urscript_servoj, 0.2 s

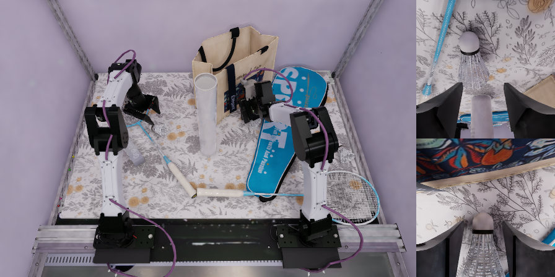R joints 15 125 80 -1 -9 -9, 507 -144 21, 62 33 -71, 47 -88 -1, 51. L joints -1 139 127 -79 8 -65, 453 245 75, -1 -14 -99, 90 -43 5, 52. Camera -178 9 961, 51 1 -86, 0 -100 -2
servoj([0.2679, 2.1789, 1.4035, -0.0260, -0.1616, -0.1485]) # right
rq_move(99) # right
servoj([-0.0139, 2.4309, 2.2204, -1.3751, 0.1334, -1.1298]) # left
rq_move(95) # left

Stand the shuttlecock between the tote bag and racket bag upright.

rq_move(100) # right
servoj([-0.0016, 2.4362, 2.2303, -1.4462, 0.1533, -1.1515]) # left
